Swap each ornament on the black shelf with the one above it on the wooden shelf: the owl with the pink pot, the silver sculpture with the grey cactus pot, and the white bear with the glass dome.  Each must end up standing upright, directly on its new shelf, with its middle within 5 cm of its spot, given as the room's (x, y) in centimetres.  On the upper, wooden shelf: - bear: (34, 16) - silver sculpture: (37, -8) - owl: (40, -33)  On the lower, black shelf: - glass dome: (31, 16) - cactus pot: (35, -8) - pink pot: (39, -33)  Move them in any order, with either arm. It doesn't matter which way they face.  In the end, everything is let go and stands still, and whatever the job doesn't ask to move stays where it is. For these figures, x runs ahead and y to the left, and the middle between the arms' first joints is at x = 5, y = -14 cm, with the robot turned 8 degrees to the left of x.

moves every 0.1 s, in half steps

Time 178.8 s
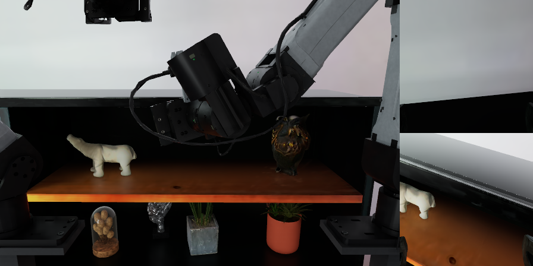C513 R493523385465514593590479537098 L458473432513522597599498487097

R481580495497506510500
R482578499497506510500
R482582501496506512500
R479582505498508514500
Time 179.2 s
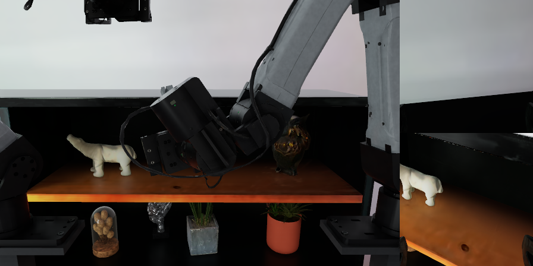C513 R488538384466515593591481537098 L458473432513522597599498487097

R479574505498508514500
R479574507498508514500
R477568507497508518500
R478570509497508518500
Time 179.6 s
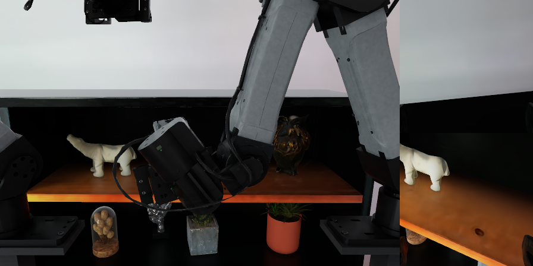C513 R484552384467516593592484536098 L458473432513522597599498487097

R482578510498508516500
R485580508498506514500
R485578508498506514500
R486580510500508514500
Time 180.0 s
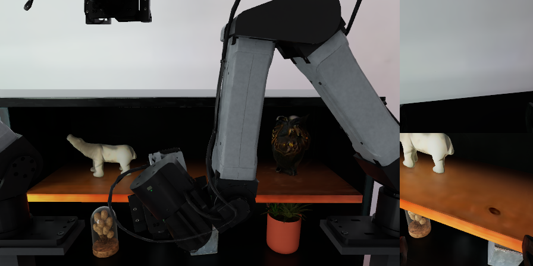C513 R481565385468516593593488534098 L458473432513522597599498487097

R486582512500508514500
R490578515500508514500
R495578521502510512500
R496578530502512510500
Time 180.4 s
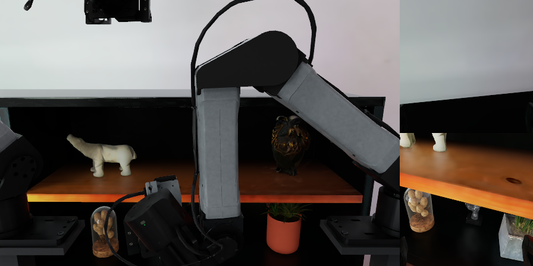C513 R478578387469515594595493532098 L458473432513522597599498487097

R497574532503512508500
R500572540505512505500
R501570545506512503500
R504564543506512501500
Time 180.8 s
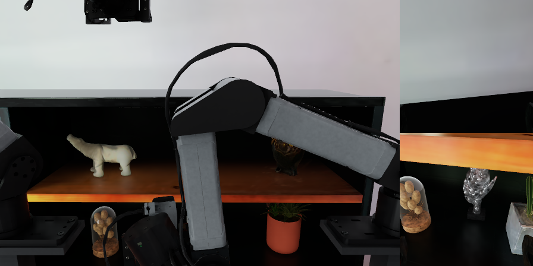C513 R476590393474512596596498527098 L458473432513522597599498487097

R507566548506514499500
R507566550507514497500
R507562546507512497500
R512564552507514493500
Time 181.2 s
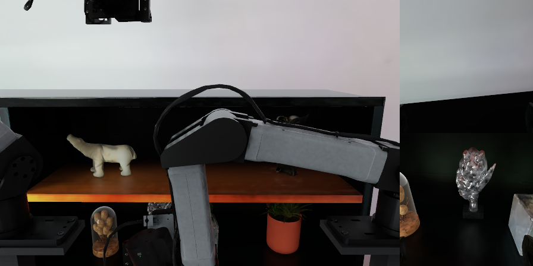C513 R475599401480509598598500520098 L458473432513522597599498487097

R514564557509516493500
R512558552507516493500
R515552561507518491500
R515544565508522489500
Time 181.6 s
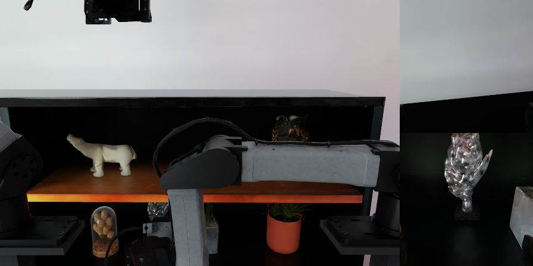C513 R474607411488505599599501512098 L458473432513522597599498487097

R512536556507520491500
R516532553506520487500
R518526543504516484500
R515524537502514486500
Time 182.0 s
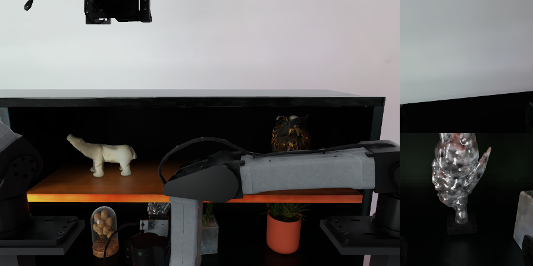C513 R473609420497501600600501503098 L458473432513522597599498487097

R507514531502512488500
R500504528501512490500
R497502520501508492500
R497504510499502492500
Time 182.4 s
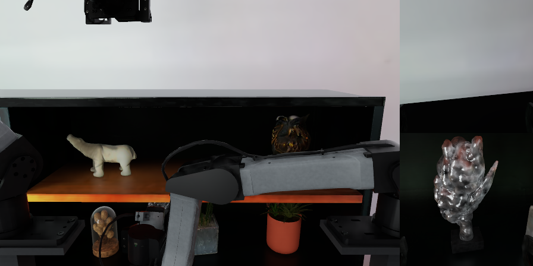C513 R470605425501499600600504499098 L458473432513522597599498487097

R504516501498500488500
R508520499498500488500
R508518499498500488500
R508518499498500490500
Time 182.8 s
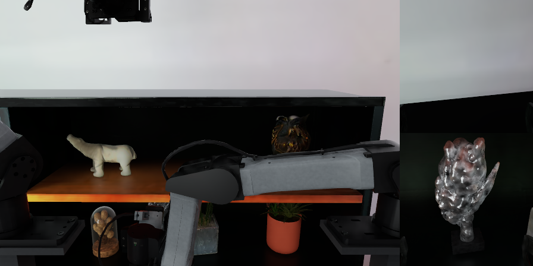C513 R470605425501499600600503499098 L458473432513522597599498487097

R508518499498500490500
R508518499498500490500
R508518499498500490500
R508518499498500490500
R508518499498500490500
R508516499497500492500
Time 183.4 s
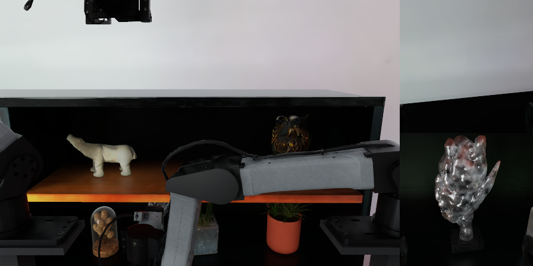C513 R470606425501500600600501499098 L458473432513522597599498487097

R508514499499500494500
R506512499
R504508501
R504508501
R504508501
R502508500
R504508501
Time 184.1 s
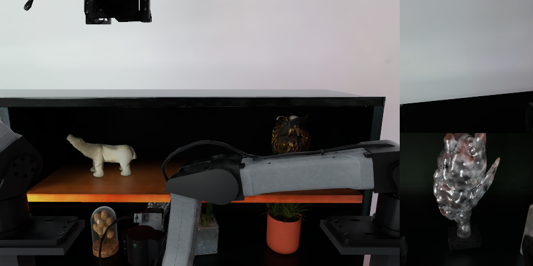C513 R471607425501500600600499499098 L458473432513522597599498487097

R502506500
R502504500
hold
hold
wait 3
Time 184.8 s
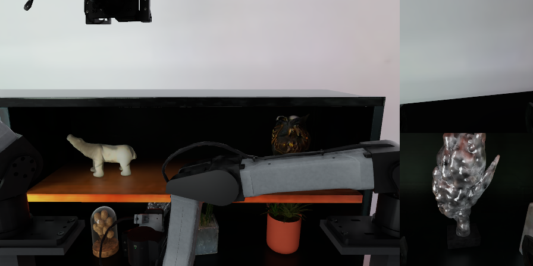C513 R471607425501500600600498499098 L458473432513522597599498487097

hold
hold
hold
hold
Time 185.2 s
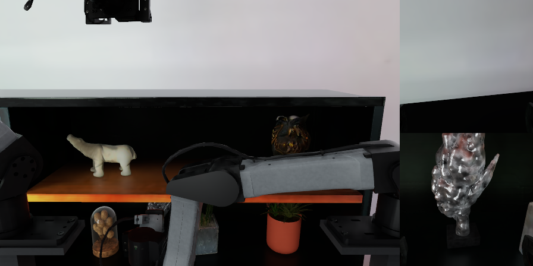C513 R471608425501500600600499499098 L458473432513522597599498487097

hold
hold
hold
R496504512499500496500
R490508525499500494500
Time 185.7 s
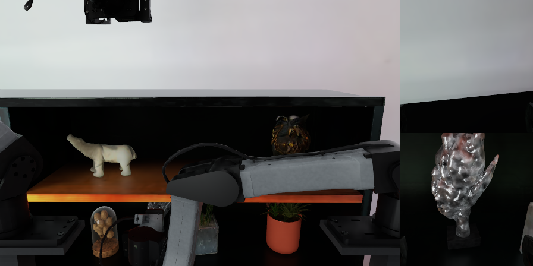C513 R471607425501500600600499499098 L458473432513522597599498487097

R489508547501504494500
R489508561501508492500
R493510547499506490500
R496508542498506488500
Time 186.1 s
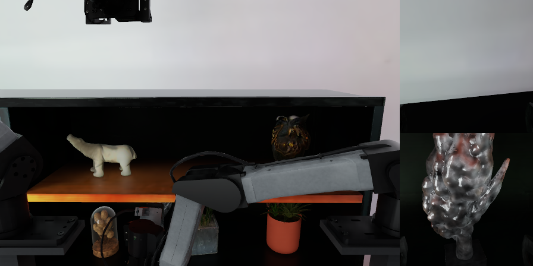C513 R471607435508498600600501492098 L458473432513522597599498487097

R495508534498504488500
R493508533499504490500
R494510529497504492500
R498510526498504490500
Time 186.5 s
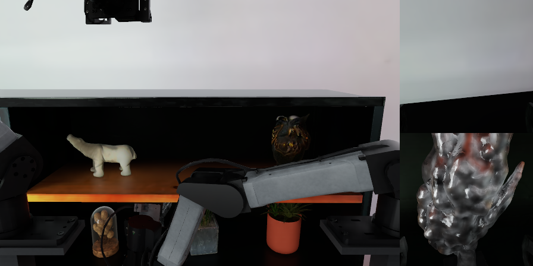C513 R470607440511498599599500489098 L458473432513522597599498487097

R501508522498504490500
R499508518497504493500
R500508514497504492500
R498506514497504493500
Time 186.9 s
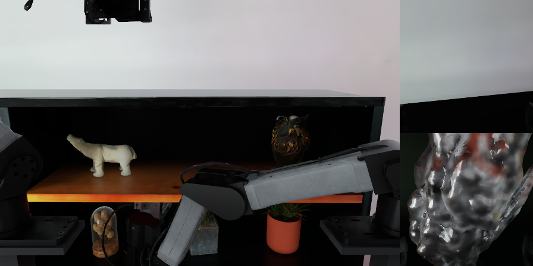C513 R470607443514498599599499486098 L458473432513522597599498487097

R501506510499502496500
R501506506497502493500
R500508500497500493460
R498506498499500494460
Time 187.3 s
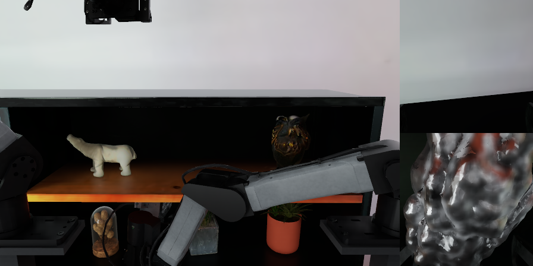C513 R471608444515498599599498485070 L458473432513522597599498487097

R498506498499500496460
R498504498499500496460
R498504498499500496460
R498504498499500496460
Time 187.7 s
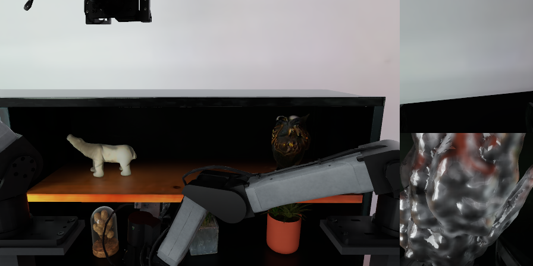C513 R471608444515498599599498485053 L458473432513522597599498487097

R498504498499500496460
R498500498500500500490
R498496498
R498496498
R498496498
R498496498
R498496498
R498496498
R498496498
R498496500
R498496500
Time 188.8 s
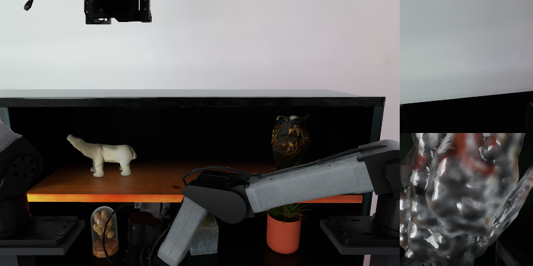C513 R471608444515498599599498485053 L458473432513522597599498487097

R498496500
R496496499
R496496501
R496496501
R496496501
R496496501
R496496501
R496496501
R496496501
R496496501
R496496501
R496496501
R496496501
R496496501
R496496501
R496498501
R496498501
R477460489503494508490
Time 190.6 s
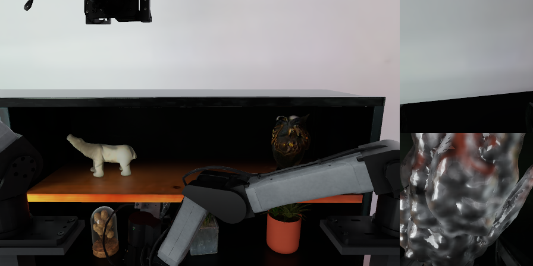C513 R471608444515498599599498485053 L458473432513522597599498487098

R459424476508490515490
R450426454508482515490
R437428432509478522490
R446438443509480522490
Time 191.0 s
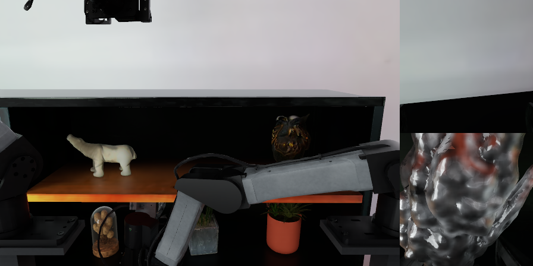C513 R468606439510498599599494490053 L458473432513522597599498487098

R446442439509480524490
R451446438509480524490
R457446451507482523490
R454444443507482523490
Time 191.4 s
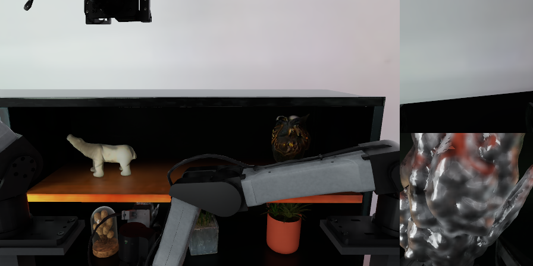C513 R464606427500498600600494500053 L458473432513522597599498487098

R447442432506478525490
R450440442506482527490
R451442436504480527490
R451444432504480525490
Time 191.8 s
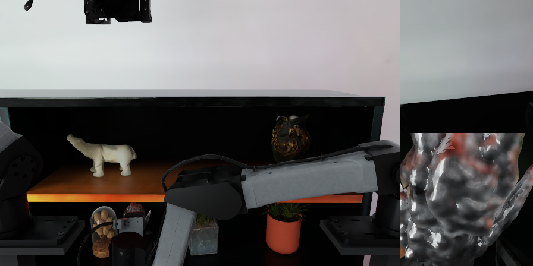C513 R460606418492498600600495508053 L458473432513522597599498487098

R458444445502484525490
R451446436502482527490
R448446430502478527490
R454446443502482527490
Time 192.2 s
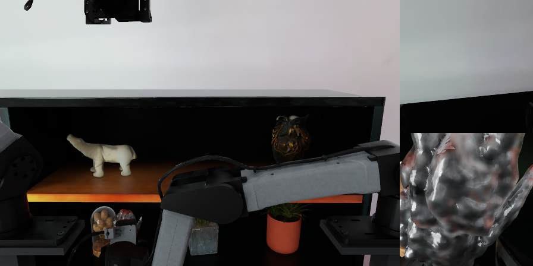C513 R455605407483498599598495517053 L458473432513522597599498487098

R453448434500480526490
R452448428500480524490
R456448441500484526490
R471450433498484524490
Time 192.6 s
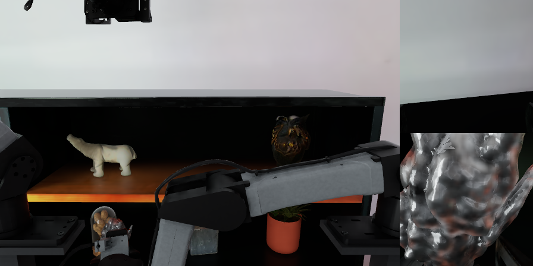C513 R452605397475498597597495525053 L458473432513522597599498487098

R488450428495484523490
R515438429491486523490
R528424433488488525490
R515424456490492529490
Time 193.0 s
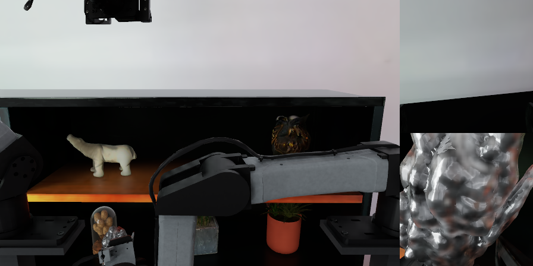C513 R457604387467502594594490533053 L458473432513522597599498487098

R514398472489494531490
R524382477490496529490
R531356480492496525490
R518336476494494529490
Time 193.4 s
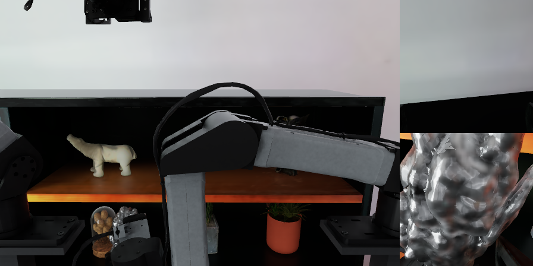C513 R464589383464505593593492536053 L458473432513522597599498487098

R507330483496496528490
R507332491498498524490
R503338505501500522490
R502342512504502517490
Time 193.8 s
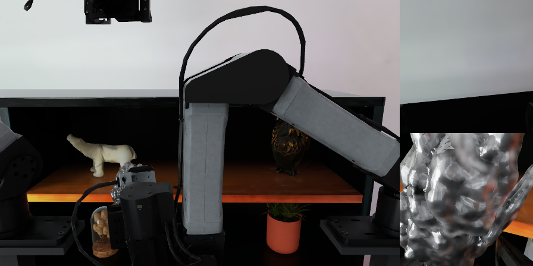C513 R466568382463503593593498537053 L458473432513522597599498487098

R497358518504502515490
R493370517504502513490
R488394527504504511490
R485412530505504509490
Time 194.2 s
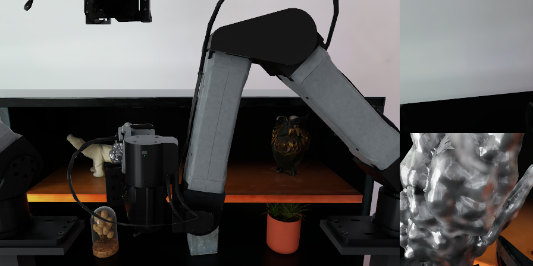C513 R466548385465499594594501535053 L458473432513522597599498487098

R493450547505508507490
R499474563503512507490
R513488573501516508490
R525500575501518510490
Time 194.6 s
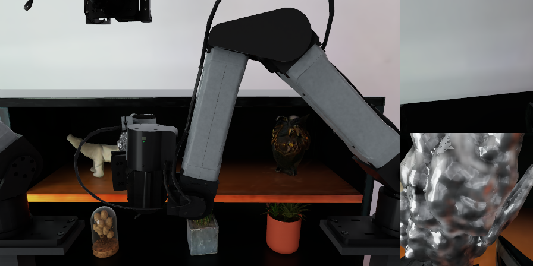C513 R468546396474499596596498526053 L458473432513522597599498487098

R522504556501512510490
R529508553501514510490
R538514556501518510490
R535512548501518508490
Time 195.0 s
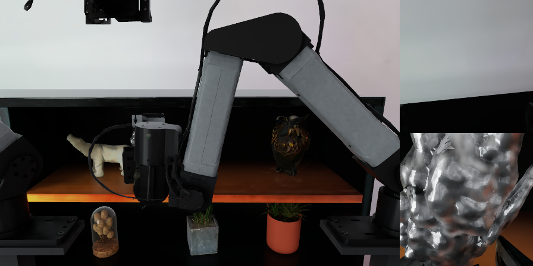C513 R473547405482499598598499518053 L458473432513522597599498487098

R544510555501520508490
R550508560501520510490
R539504548501516510490
R543496553502516512490
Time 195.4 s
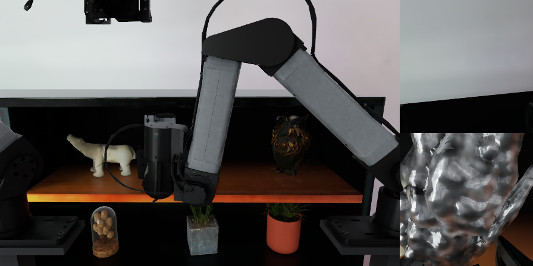C513 R479548414491499600600497509053 L458473432513522597599498487098

R544488557502516514490
R536488546502512514490
R537482550504512517490
R536472554505512519490
